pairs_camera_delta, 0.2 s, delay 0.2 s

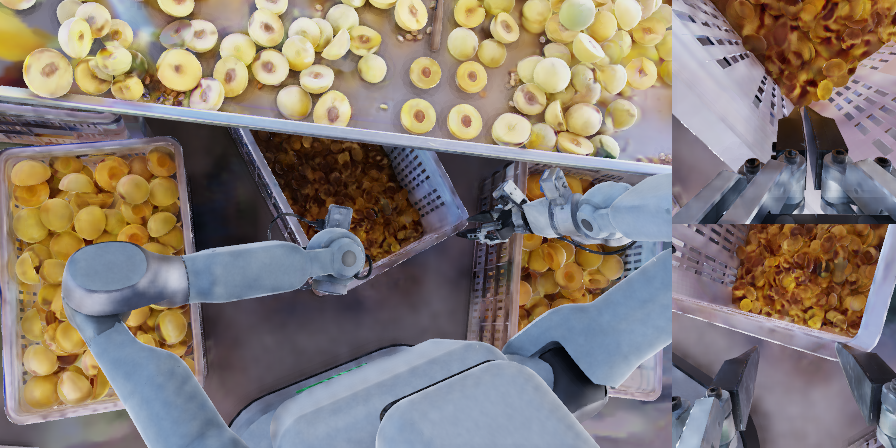R 271 6 1210, -67 10 74, 56 -58 59, 52. L -22 68 1241, -8 5 100, 98 17 7, 4. Camera 1455, 16 -17 -97

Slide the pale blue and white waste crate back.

R: position x=+0 y=+0 z=+0 grip=+1 | L: position x=-42 y=+5 z=-4 rotation rx=-1.1 ry=-0.4 rz=+3.8 grip=+2
